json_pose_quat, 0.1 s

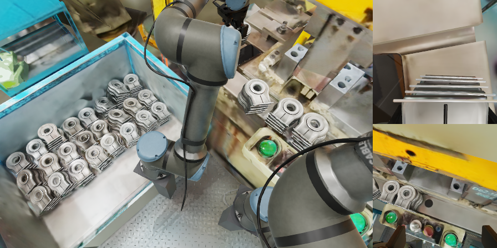R 147 -451 1026, 49 -1 -87, -2 -100 0, 88. L 671 170 508, -4 1 -100, 51 86 -1, 85. Camera -212 -20 1261, 42 20 -89, 45 -89 1
{"right": {"position": [0.147, -0.451, 1.026], "rotation": [0.004, 0.967, -0.011, 0.254], "gripper": 0.088}, "left": {"position": [0.671, 0.170, 0.508], "rotation": [0.018, -0.265, -0.964, 0.001], "gripper": 0.085}}

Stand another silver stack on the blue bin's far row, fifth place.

{"left": {"position": [0.673, 0.170, 0.512], "rotation": [0.013, -0.265, -0.964, -0.001], "gripper": 0.044}}
